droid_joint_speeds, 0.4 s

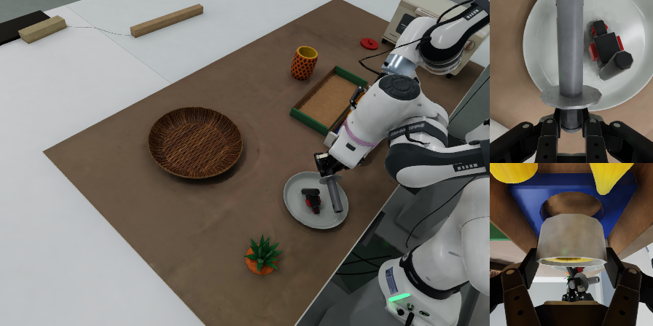R joints 9 15 40 -127 61 156 79, 374 128 77, -5 66 -75, -100 -8 0, 73. L joints 17 -35 -24 -167 -28 138 -120, 346 373 79, 13 -9 -99, 64 77 1, 24. Camera 237 973 761, 33 -52 -79, -74 -66 13

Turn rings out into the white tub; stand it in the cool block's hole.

[0.01, 0.03, 0.00, 0.00, 0.02, 0.03, -0.03, 0.62, -0.02, 0.23, -0.05, -0.06, -0.08, 0.29, 0.04, 1.00]
